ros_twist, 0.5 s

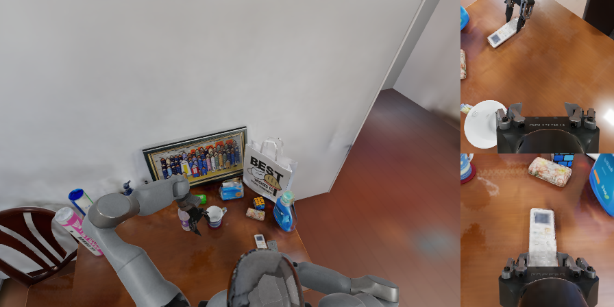R 375 -94 27, 51 12 -85, 23 -97 0, 50. L 432 201 167, -20 -35 -91, -87 50 0, 75. Camera -106 50 1297, 68 2 -73, 2 -100 -2

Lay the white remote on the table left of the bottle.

right_twist: {linear: {x: 0.002, y: 0.003, z: 0.027}, angular: {x: 0.00, y: 0.00, z: 0.00}}
right_gripper: {position: 0.039}
left_twist: {linear: {x: 0.000, y: 0.000, z: 0.000}, angular: {x: 0.00, y: 0.00, z: 0.00}}
left_gripper: {position: 0.076}
